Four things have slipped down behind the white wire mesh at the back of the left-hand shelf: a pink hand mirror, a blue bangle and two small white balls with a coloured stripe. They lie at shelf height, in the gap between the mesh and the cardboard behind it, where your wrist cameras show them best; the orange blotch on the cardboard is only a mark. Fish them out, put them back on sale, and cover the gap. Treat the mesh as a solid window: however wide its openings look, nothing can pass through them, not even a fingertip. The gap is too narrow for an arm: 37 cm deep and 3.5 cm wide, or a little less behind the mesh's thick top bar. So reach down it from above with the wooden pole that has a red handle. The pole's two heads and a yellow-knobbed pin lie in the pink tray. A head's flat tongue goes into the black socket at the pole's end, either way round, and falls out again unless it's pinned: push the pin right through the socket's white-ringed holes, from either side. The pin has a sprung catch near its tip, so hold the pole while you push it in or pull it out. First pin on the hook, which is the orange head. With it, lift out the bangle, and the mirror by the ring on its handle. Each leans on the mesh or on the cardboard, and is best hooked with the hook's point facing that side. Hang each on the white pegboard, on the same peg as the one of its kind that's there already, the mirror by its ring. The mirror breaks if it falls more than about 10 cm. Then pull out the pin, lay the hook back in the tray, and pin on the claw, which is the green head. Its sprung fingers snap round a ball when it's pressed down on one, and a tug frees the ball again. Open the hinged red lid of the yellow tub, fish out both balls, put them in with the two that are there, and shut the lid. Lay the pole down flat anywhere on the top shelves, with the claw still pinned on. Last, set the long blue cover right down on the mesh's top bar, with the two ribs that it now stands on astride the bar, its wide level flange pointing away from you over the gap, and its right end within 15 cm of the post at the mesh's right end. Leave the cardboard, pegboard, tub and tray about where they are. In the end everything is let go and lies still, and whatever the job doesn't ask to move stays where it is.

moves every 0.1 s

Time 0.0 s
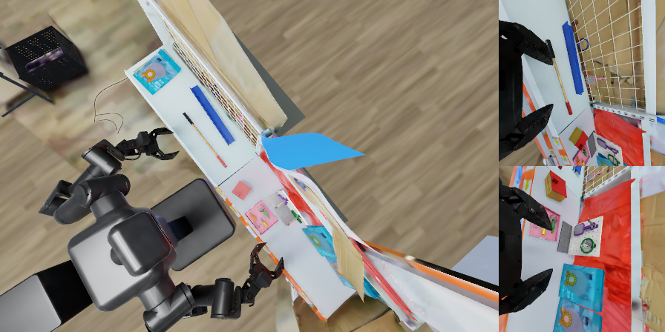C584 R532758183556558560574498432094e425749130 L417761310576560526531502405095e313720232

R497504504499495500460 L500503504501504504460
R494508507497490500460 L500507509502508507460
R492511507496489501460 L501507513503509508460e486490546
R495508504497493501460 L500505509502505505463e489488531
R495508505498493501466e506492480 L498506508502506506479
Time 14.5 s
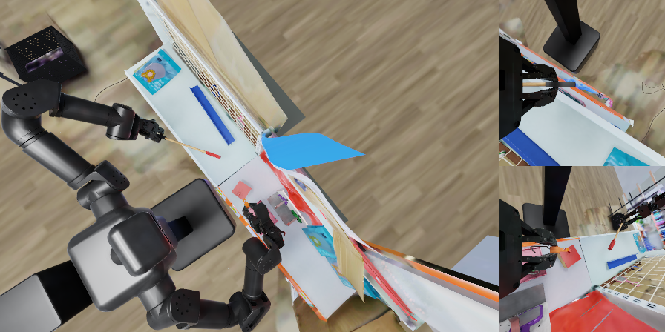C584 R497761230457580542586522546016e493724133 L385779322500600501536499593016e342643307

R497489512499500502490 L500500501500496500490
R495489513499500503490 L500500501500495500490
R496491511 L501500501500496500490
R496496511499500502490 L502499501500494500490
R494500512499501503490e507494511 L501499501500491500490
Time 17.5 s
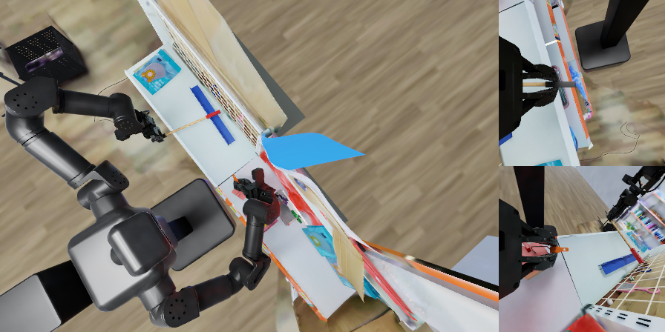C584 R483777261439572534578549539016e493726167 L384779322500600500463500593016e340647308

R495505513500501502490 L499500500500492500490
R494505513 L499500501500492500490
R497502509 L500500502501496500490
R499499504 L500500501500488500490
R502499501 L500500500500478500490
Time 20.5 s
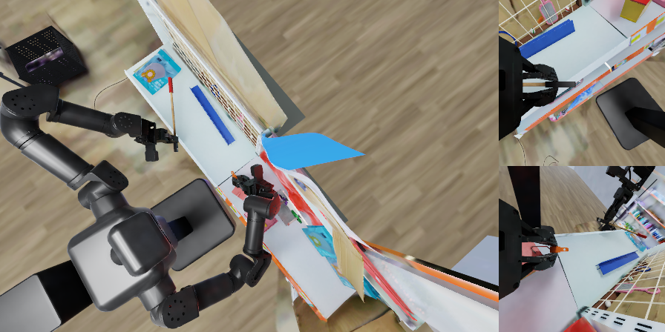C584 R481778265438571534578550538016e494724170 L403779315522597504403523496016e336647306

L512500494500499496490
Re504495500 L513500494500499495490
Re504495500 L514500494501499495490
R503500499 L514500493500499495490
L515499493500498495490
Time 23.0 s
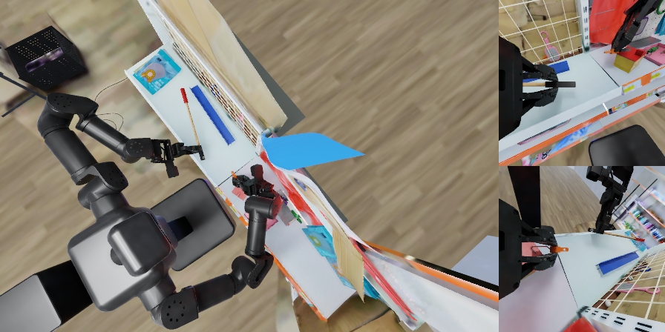C584 R481778265438571534578550538016e496722170 L437778302558580515422560485016e338676315

L511501492500499496490
L513500493500499495490
L513501492500499496490
L514501493500498496490
L513502493500498495490
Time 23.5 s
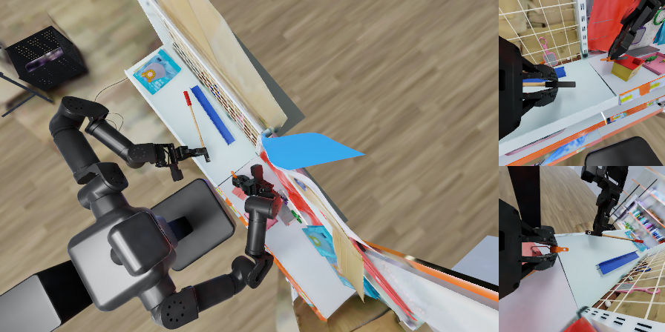C584 R481778265438571534578550538016e496722170 L445778299564575518427567484016e340686316

L513502493500498495490
Re503495501 L512502493500498496490
Re503495500 L510501493500499497490
R503501498 L510502494500499496490
R502501499 L512502494500498496490
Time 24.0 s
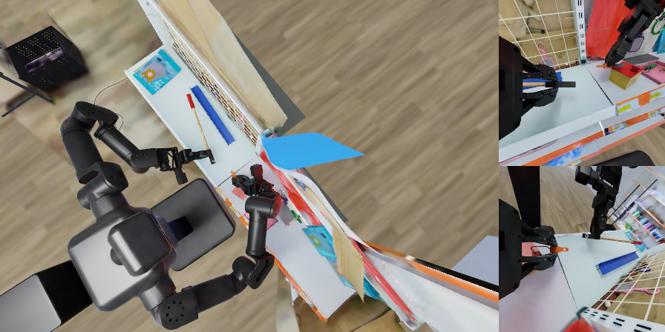C584 R481778265438571534578550539016e497721170 L451778297569569521433572482016e342697316

L513502493500498496490
L513501493500499495490
L512502494500499495490
L513501494500498496490e502526491
L513501493500498496490e502527489
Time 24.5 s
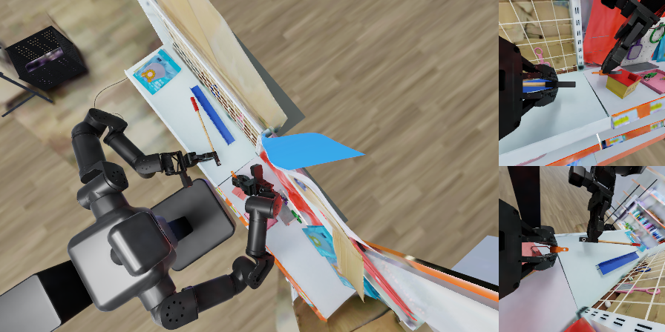C584 R481778265438571534578550538016e497721170 L458778294575563523440578481016e344708313

L509502494500498496490
L508502496500498497490
L509502496500499497490
L509501496500499497490
L509499497501499497490
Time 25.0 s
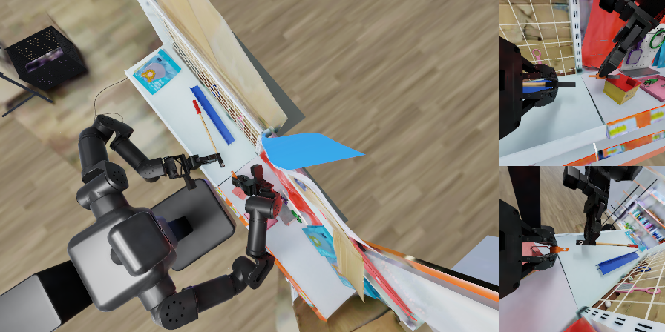C584 R481778265438571534578550538016e497721170 L463778292577558525445581480016e346716310

L508499496501499497490
L507500497
L507500497500499498490
L507499498
L506500498500499498490
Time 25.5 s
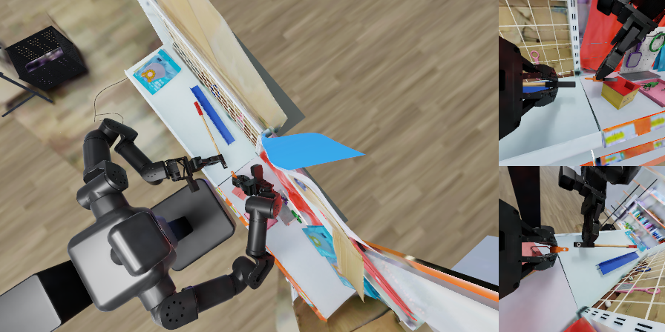C584 R481778265438571534578550538016e497721170 L466779291579555527448583480016e348721308

L505499499500499497490
Re503496501 L505499498
Re503495501 L504500498
R502500499 L505499498501500498490
L505499499
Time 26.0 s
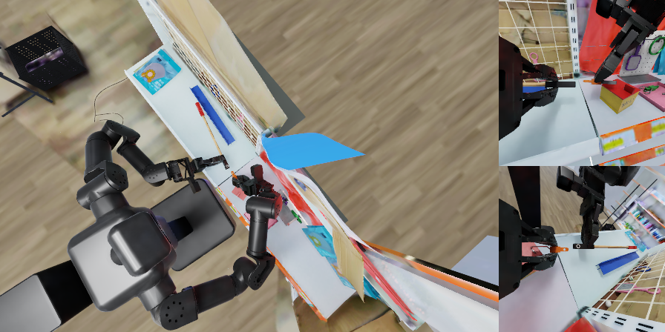C584 R481779265438571534578550538016e497720169 L468778290580553528451585480016e350724306

L505501498500499498490
L505499498
L505499498500499498490
L505499498
L503499499
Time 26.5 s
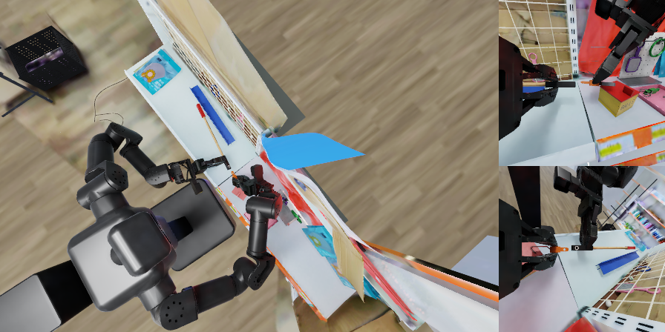C584 R481779264438571534578550538016e497720169 L470778289581551529454586479016e351726305

hold
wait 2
R498500502499499500490
R497500503498498499490
R495500504498497499490
R496499503
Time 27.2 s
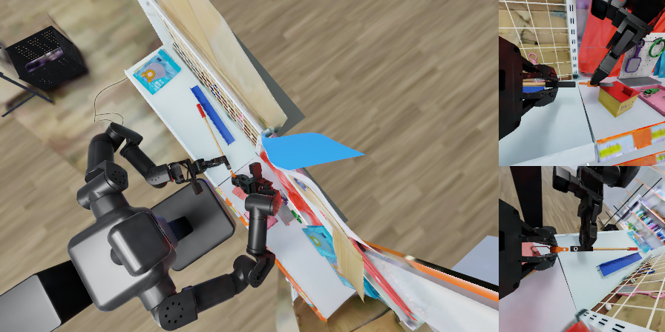C584 R480779265438572531577550539016e498719172 L470778289581551529454586479016e351726305

R497500503
R497500504499499499490
R496501504
R497500504
R498501504
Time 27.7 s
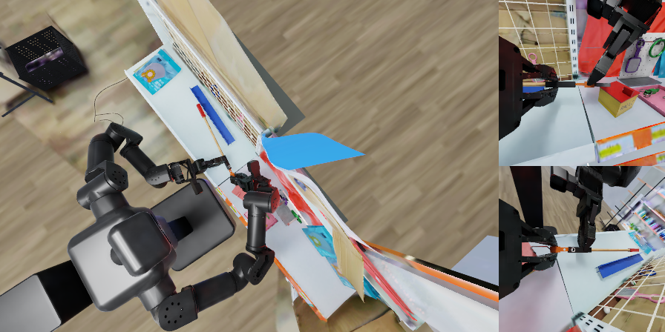C584 R479779267438573530577550540016e497718174 L470778289581551529454586479016e351726305

R498500505
R497500505
R498500504
R498500504
R498500505
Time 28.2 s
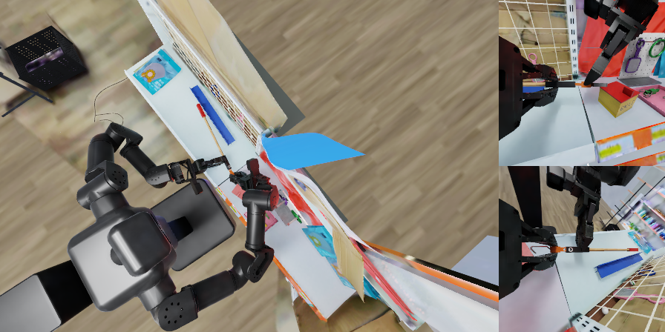C584 R478779269438573530577550540016e497718176 L470778289581550529454586479016e351726305

R497500505
R498500504
R498500504e502494505
R497500505e502494505
R498500505
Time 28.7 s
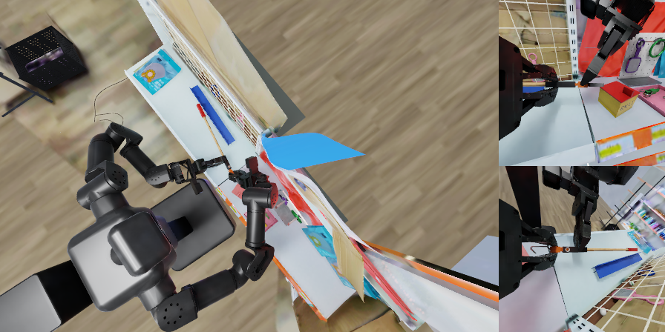C584 R477779271438573530577550540016e497717178 L470778289581551529454586479016e351726305

R498500504
R497500504
R498500505
R497500506
R498500505
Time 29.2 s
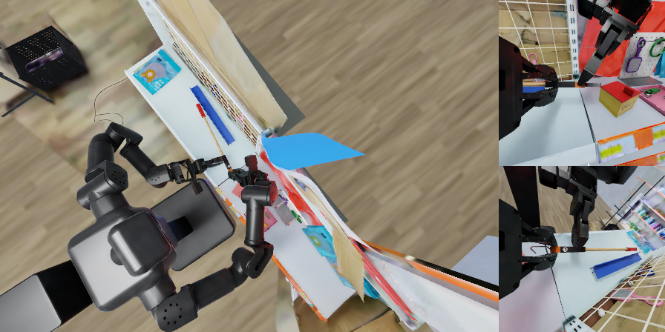C584 R476779273438573529577550539016e496716180 L470778289581551529454586479016e351726305

R498499503
R498499502 L501500498
R499499502 L501500498
R499499502 L501500498
R498499502 L501500498
R498499502 L501500498
R498499502 L501499498
R498499502 L501499498
R498499502501499500514 L501499498
R498499502501499500514 L501499498
R498499501500499500512 L501500498
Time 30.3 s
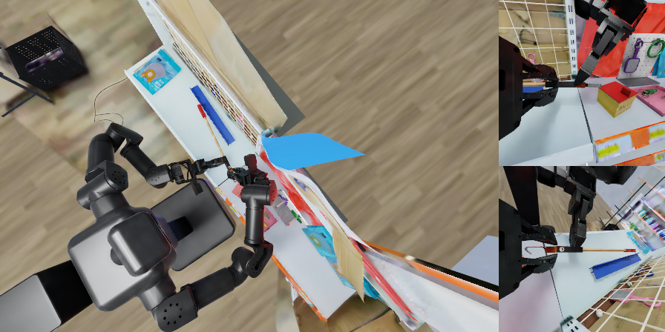C584 R476779274438573530577549540026e496716181 L471778288582550528454586479016e351727305

R500500499499500500505 L498501503
L498501503
L499501503
L499501503
L499501503
R506491499 L498501503
R512483499 L498501503
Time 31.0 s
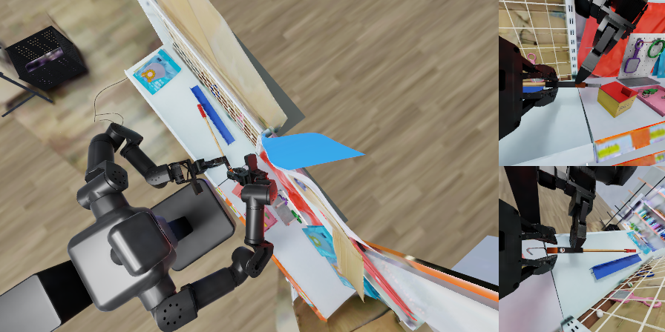C584 R476777274438573529577550540029e497715180 L471778288582550528454586479016e351727305

R520482488 L499501502
R523485477 L499501502
R520491478 L499501502
R515497476502500497500
R512501469504499495500
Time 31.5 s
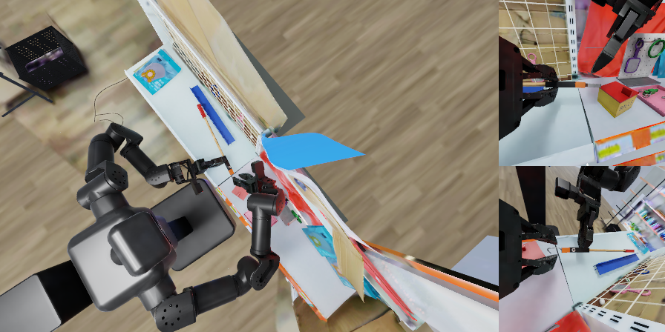C584 R485771264440574530578546542029e501712171 L471778288582550528454586479016e351727305

R513505463504499495500
R508504475
R508504476501500497500
R509503471503499496500
R513504464503500495500
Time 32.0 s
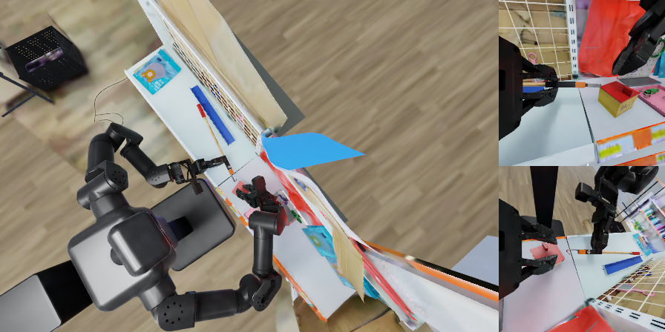C584 R490773249445577533581538545029e503713153 L471778289581550529454586479016e351727305

R509504475502500497500
R508504476502500497500
R510505470503499495500
R515506463503500494500
R510505476501500497500e493501474
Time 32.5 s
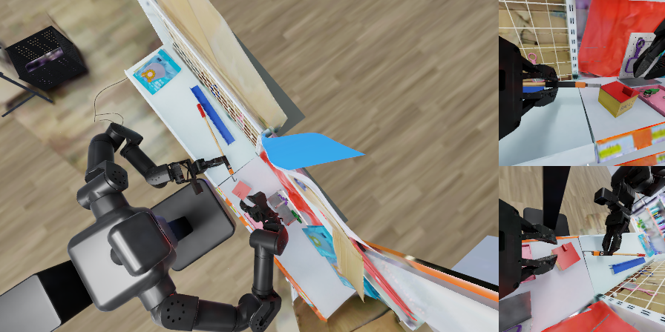C584 R495774236451579536583529548029e501711136 L471778289581550529454586479016e351727305

R512506477502500497500e492501476
R513507474504499496500
R519511466502500495500
R521512468502500495500
R523513470503500494500
